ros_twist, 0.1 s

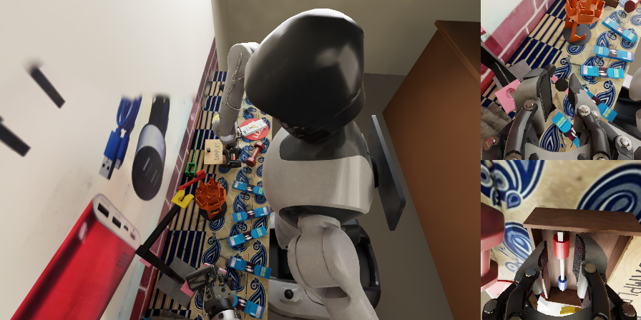R 267 -344 21, -14 1 -99, 98 12 -14, 30. L 263 252 291, 38 -78 -49, -88 -47 7, 14. Camera 168 380 1055, 5 -57 -82, -100 -9 0

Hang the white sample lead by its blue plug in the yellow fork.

right_twist: {linear: {x: 0.000, y: 0.000, z: 0.000}, angular: {x: 0.00, y: 0.00, z: 0.00}}
right_gripper: {position: 0.029}
left_twist: {linear: {x: -0.061, y: 0.067, z: -0.064}, angular: {x: 0.20, y: -0.01, z: -0.12}}
left_gripper: {position: 0.000}
